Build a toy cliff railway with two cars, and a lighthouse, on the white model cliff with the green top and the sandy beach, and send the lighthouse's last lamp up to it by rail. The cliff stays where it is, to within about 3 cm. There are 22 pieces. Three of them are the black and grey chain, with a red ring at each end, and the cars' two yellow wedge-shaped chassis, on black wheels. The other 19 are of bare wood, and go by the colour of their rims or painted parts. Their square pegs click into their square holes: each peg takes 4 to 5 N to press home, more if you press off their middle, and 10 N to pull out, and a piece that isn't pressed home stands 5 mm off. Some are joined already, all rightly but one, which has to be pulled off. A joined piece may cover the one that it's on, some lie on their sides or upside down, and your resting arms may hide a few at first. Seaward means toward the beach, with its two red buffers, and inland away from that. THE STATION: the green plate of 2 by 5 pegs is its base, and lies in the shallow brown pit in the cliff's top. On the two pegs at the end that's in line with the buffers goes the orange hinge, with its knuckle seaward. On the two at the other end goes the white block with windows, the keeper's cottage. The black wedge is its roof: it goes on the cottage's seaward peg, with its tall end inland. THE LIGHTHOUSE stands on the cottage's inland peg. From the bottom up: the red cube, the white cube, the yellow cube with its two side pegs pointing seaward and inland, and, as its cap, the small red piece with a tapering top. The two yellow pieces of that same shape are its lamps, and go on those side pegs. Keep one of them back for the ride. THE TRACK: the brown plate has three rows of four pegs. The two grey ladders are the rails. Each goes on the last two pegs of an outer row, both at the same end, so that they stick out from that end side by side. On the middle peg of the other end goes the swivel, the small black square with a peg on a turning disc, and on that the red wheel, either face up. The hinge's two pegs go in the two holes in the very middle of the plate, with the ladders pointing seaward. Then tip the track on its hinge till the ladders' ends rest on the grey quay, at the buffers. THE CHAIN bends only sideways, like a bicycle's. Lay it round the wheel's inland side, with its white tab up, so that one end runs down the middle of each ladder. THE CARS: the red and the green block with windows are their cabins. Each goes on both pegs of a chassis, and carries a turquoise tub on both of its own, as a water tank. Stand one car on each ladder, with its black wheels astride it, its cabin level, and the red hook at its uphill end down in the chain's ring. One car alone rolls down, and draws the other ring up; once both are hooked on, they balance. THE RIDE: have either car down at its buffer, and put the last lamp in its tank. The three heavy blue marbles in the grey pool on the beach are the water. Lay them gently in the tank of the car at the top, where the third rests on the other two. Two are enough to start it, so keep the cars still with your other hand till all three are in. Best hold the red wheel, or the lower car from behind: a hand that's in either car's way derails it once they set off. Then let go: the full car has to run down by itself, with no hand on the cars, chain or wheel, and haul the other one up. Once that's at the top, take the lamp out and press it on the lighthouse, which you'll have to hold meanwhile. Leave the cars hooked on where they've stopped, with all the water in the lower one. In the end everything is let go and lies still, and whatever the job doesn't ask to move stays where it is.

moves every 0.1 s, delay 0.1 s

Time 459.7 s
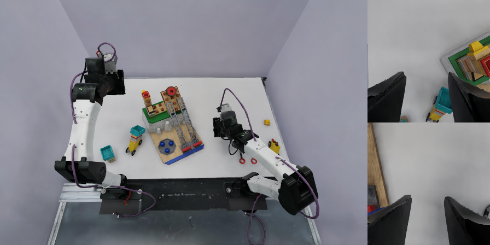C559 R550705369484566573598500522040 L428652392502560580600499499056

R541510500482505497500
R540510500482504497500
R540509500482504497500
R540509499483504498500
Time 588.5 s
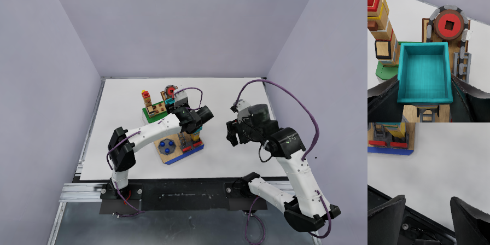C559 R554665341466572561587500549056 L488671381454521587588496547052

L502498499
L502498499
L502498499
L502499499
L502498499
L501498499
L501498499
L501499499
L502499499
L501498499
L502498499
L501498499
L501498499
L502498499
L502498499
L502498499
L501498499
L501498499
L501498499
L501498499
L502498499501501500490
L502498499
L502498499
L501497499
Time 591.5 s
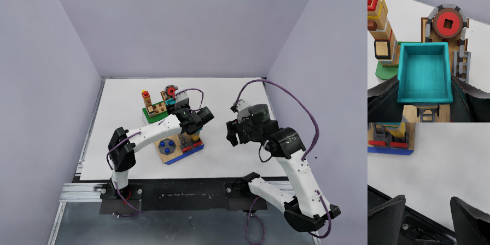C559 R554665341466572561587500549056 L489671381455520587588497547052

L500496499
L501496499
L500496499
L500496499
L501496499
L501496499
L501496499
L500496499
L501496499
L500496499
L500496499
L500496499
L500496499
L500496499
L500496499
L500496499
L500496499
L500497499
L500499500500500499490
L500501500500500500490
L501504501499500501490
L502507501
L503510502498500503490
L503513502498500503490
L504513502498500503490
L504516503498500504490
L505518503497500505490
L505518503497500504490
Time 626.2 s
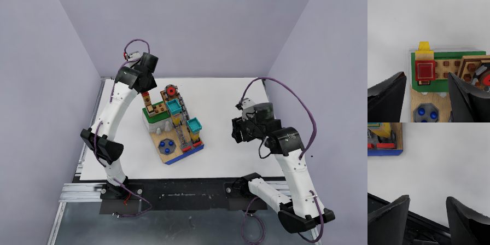C559 R561669345473574562592500540045 L454656398473567570590491543056

R528522525500503500500 L503490493497498503500
R521517522501501500500 L501497494496498503500
R521519523500501500500 L500502495496498503500
R522519524500501500500 L500505496496498503500
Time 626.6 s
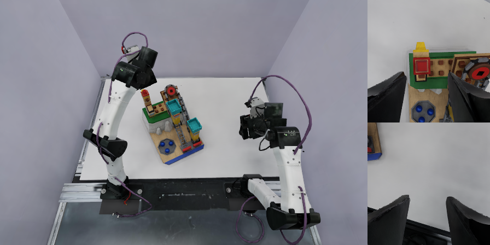C559 R571675350480575563595500531045 L455649396474565571590489542056

R526521525500503500500 L501505498497498503500
R529522526500504500500 L502505500498498503500
R529521527501504501500 L502506501498498502500
R530520528501505501500 L502507501498498502500
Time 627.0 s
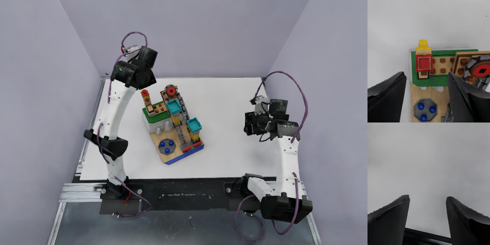C559 R580681357485577562597500523045 L455648395474566571590491542056

R520515521 L501507501498497502500
R520516521501503500500 L501506502498497502500
R522517521502503500500 L501506502498497502500
R529521524501506501500 L502506502499498502500
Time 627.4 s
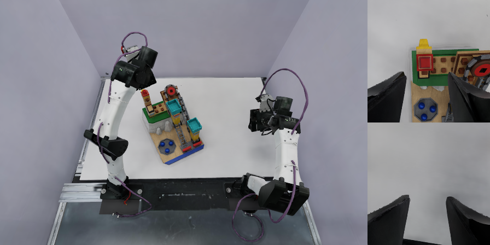C559 R588686363489578562598500517045 L455648395473566570590491543056

R522519519500504501500 L501507502498498502500
R522518520500504501500 L501507501498498502500
R524517521501504500500 L501506501499498502500
R531521524501507500500 L502506501499498502500
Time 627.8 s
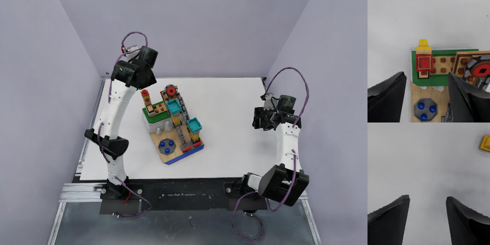C559 R597692369494578562600500510045 L455648395473566570590491543056

R524517519500505500500 L502507501499498502500
R525516520501505500500 L501506501499498502500
R527515521501506499500 L501506502499498502500
R535517525501509499500 L501504502
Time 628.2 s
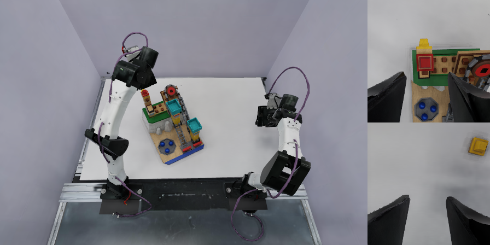C559 R604698374497580561600501504045 L455649395473567570590492543056

R528512521501507499500 L501503502
R530508523502508498500 L501503502
R532503526504509498500 L501503502
R536503529504510498500 L501503502
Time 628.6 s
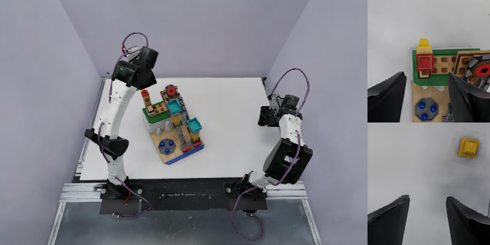C559 R611706379500582558600502498045 L455649395473567569590492543056

R532505524503509498500 L501503502
R527504520502508499500 L502503502
R523500518503507498500 L502504501
R522497517503507498500 L501504501
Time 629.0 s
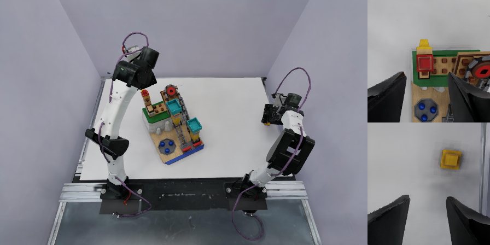C559 R619710384504582557600501491045 L455649395472566570590492544056

R520498515503506498500 L500503500
R517498513502505499500 L499503500
R516497512502505499500 L500503500
R513496510502504499500 L500503500
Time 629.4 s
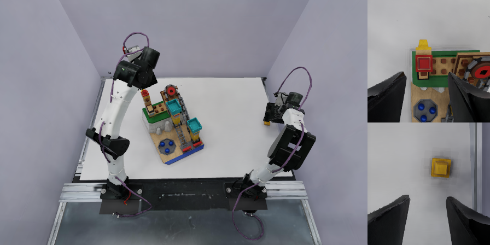C559 R623712387507582557599501488045 L455649395471566570589492544056

R513496509502504499500 L500503500
R512496508502504499500 L500503500
R514497510502505499500 L500503500
R513497509502504500500 L500503500
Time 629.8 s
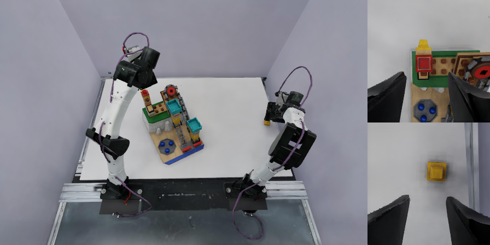C559 R625713388508582556599500486045 L455649395471566570589492544056

R511496508502504500500 L500503500
R509494506503503499500
R507493505503503499500
R506493505503502499500
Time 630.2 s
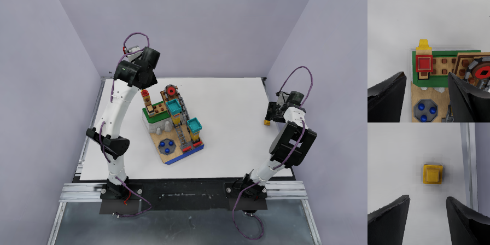C559 R626714389508582556599501484045 L455649395471566569589493544056

R505493504502502499500
R505494504
R505494504
R505494504
R505493504
R505493504502502500500
R504494504
R504495503
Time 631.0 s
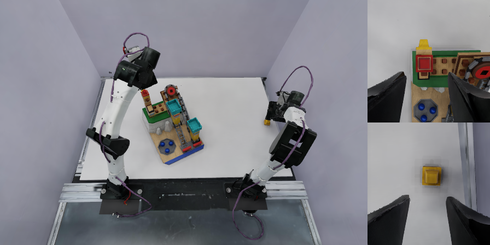C559 R627713390509582557599500484045 L455649395471566569589493544056

R504495503
R504496502
R504496502
R503496502
R503496503
R503496503
R503496503
R503496503
R503496503
R503496503
R502498501
hold
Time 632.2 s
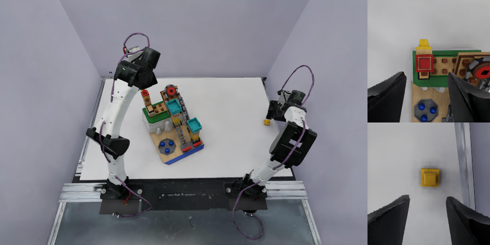C559 R627712390510581558599500483045 L455650395471566569589493544056

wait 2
R500503500
R500505501
R501510503
R502515504
R502521505
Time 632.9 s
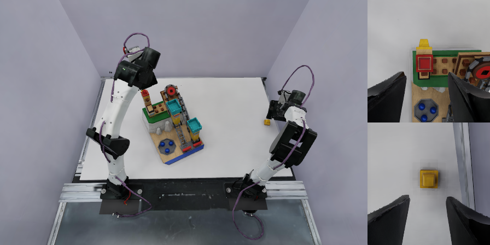C559 R628712391510581558598500482045 L455650395471566569589493544056

R501524504
R500525503
R498526500
R497523497
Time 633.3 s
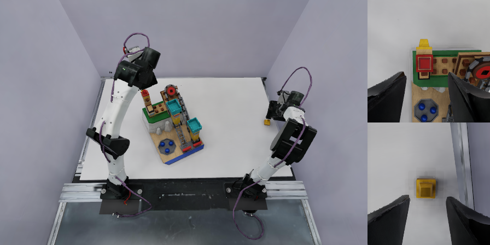C559 R630717394511580559598500482045 L455650395471566569589493544056

R496522496
R495520496
R495521496
R494519495
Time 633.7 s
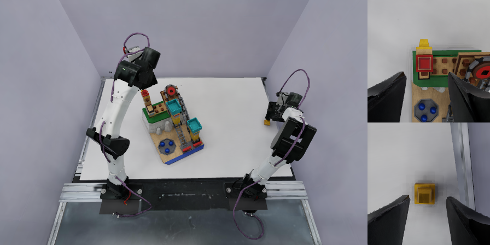C559 R630720395511580560598500482045 L455650395471566569589493544056

R494520494
R494519494
R494519494
R493518493
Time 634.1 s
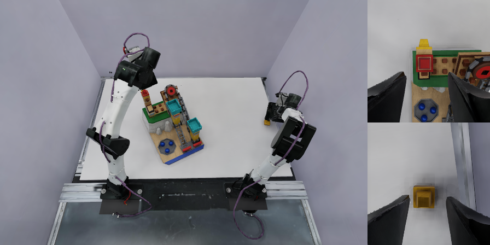C559 R630722395511579560598500482045 L455650395471566569589493544056

R493517493
R493515493
R493514493
R493514492497500501500
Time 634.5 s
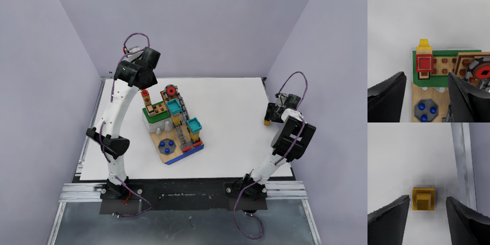C559 R630723396511579560598500482045 L455650395471566569589493544056

R493514492497500501500
R493513492497500501500
R493513492497500501500
R493512492497500501500
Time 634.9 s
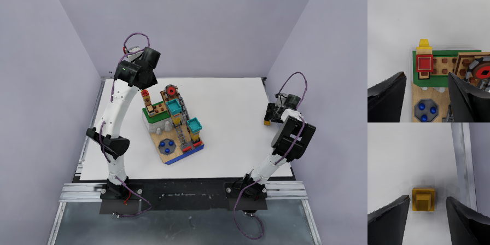C559 R631723396511579560598500482045 L455650395471566569589493544056

R493512492497500501500
R494512491497500501500
R494512491497500501500
R493512491497500502500
R493512492497499502500
R493512492497499501500
R492512492497499501500
R492511492497499501500
R493512492497499501500
R493512492497499501500
R493511492497499501500
R493512492497499501500
R493512492497499502500
R493512492497499502500
R493512492497499501500
R492511492497499501500
R492512492496499501500
R492512492496499502500
R491514490496499502500
R490517488495499502500
R488519487495499502500
R488519487495499502500
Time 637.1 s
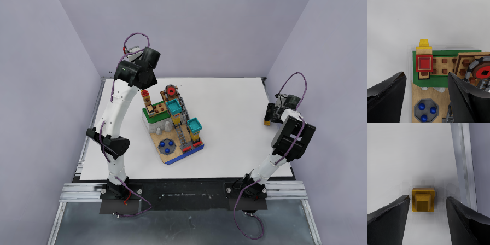C559 R631724396512579560598500481045 L455650395471566569589493544056

R490516488495500502500
R492512491496500501500
R495508494498500501500
R496504497499500500500
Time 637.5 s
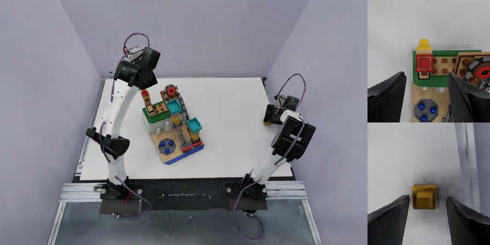C559 R630726394511580559598500481045 L455650395471566569589493544056

R496504497
R496505497
R496505497
R496505497
R496505497
R496505497
R495505497
R495505496
R495505496
R495505496
R495505496
R495505496
R495505496
R495505496
R495505496
R495504497
R496502499
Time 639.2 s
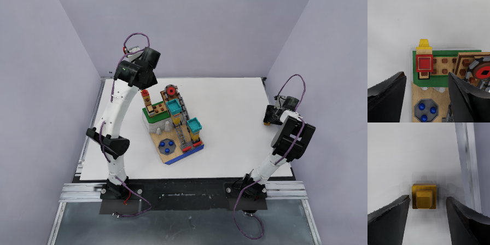C559 R630726394512580558598500480045 L455650395471566569589493544056

R497500500
R497500501
R498500501
R498499501
R498499501
R498499501
R498499501
R498499501
R498499501500499500464
R498499501500499500464
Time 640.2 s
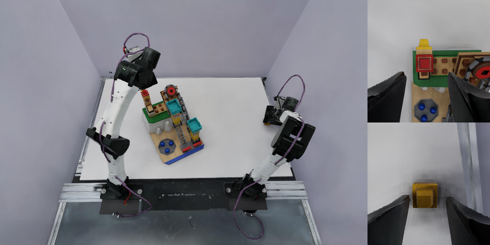C559 R629727393511581558598500480040 L455650395471566569589493544056

R499499501500499500474
R499499500500499500479
R499499500500499500479
R499499500500499500479
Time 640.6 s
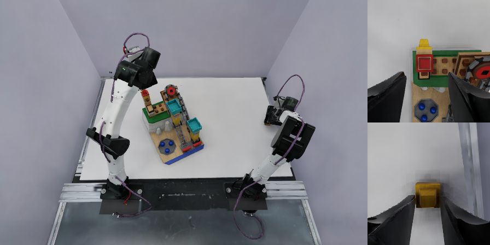C559 R629727393511581558598500481030 L455650395471566569589493544056

R499496500
R499493500
R499485500
R499476500
R498464500
R496451501
R488443501502498499490
R479441499503497498490
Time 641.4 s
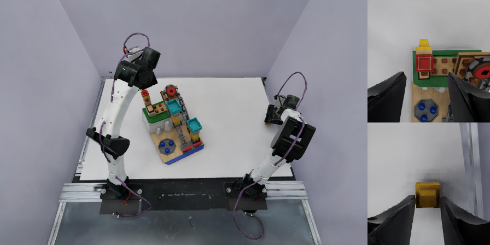C559 R628724392510582556598501481030 L455650395471566569589493544056

R468449493502497499490
R462458490501497500490
R463465489500497500490
R462472486499498501490
